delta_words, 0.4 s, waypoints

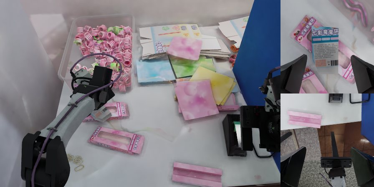R 265 552 254, 2 88 47, 100 1 -7, 87. L -241 752 552, -43 69 58, 75 -8 66, 87. Camera 855, -6 79 61, 100 7 0

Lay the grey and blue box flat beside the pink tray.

L right 6 down 57 near 7 tipnear 5 ccw 1 tipleft 3
